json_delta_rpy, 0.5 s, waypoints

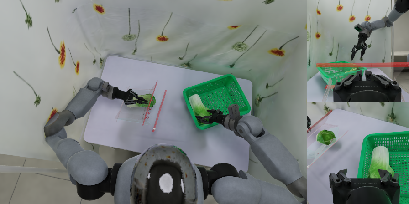R 345 -233 168, 40 50 -76, 50 -82 -28, 82. L 391 70 183, -25 -97 2, -97 25 0, 9. Camera 19 24 1280, 32 1 -95, 4 -100 1

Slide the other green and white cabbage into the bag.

{"right": {"position": {"x": -5.3, "y": -28.9, "z": -8.3}, "rotation": {"roll": 1.8, "pitch": 1.2, "yaw": -6.7}, "grip": 0.87}, "left": {"position": {"x": 0.5, "y": 0.5, "z": -0.5}, "rotation": {"roll": 0.0, "pitch": 0.1, "yaw": 0.1}, "grip": 0.00}}
